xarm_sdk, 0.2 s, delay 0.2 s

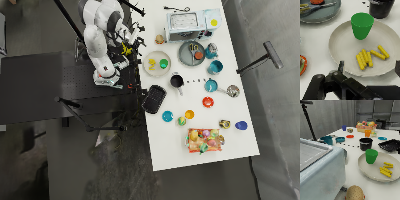R 297 171 132, 69 -42 -59, -53 -85 0, 87. Camera 274 -485 1449, 2 17 -99, 99 -12 0
arm.set_servo_cartesian([297.4, 171.4, 132.2, -179.6, -53.9, -32.0])
arm.set_gripper_position(850)

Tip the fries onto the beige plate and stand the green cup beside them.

arm.set_servo_cartesian([296.6, 171.5, 134.4, -180.1, -53.7, -31.5])
arm.set_gripper_position(849)
